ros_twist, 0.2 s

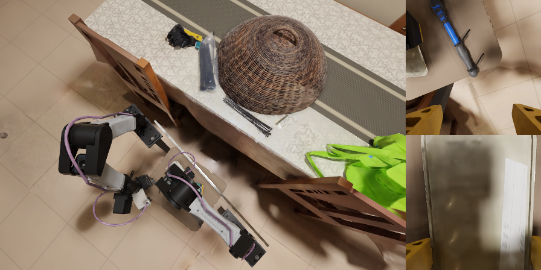R -34 45 -282, 0 27 -96, 100 -5 -2, 77. L -190 116 -110, -1 -7 -100, -98 18 0, 59. Camera 35 -62 809, 17 18 -97, 74 -68 0

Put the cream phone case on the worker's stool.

right_twist: {linear: {x: 0.001, y: 0.002, z: -0.027}, angular: {x: -0.02, y: 0.02, z: 0.01}}
right_gripper: {position: 0.067}
left_twist: {linear: {x: 0.000, y: 0.000, z: 0.000}, angular: {x: 0.00, y: 0.00, z: 0.00}}
left_gripper: {position: 0.060}
